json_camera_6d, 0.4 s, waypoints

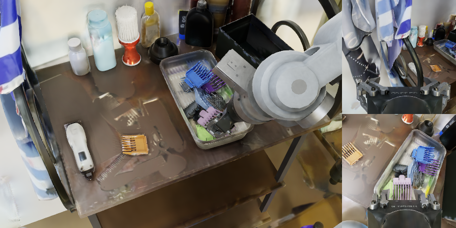R 97 10 790, -21 15 97, 64 -72 25, 57. L -289 115 496, 3 -34 94, 100 7 -1, 102. Camera 703, 0 -59 -81
{"right": {"position": [0.097, 0.010, 0.790], "rotation": [-0.737, -0.674, -0.049, 0.644, -0.722, 0.253], "gripper": 0.057}, "left": {"position": [-0.289, 0.115, 0.496], "rotation": [0.062, -0.938, -0.340, 0.997, 0.070, -0.011], "gripper": 0.102}}

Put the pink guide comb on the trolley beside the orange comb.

{"right": {"position": [0.089, 0.012, 0.822], "rotation": [-0.737, -0.674, -0.048, 0.644, -0.722, 0.254], "gripper": 0.054}, "left": {"position": [-0.289, 0.115, 0.496], "rotation": [0.062, -0.938, -0.340, 0.997, 0.070, -0.011], "gripper": 0.102}}
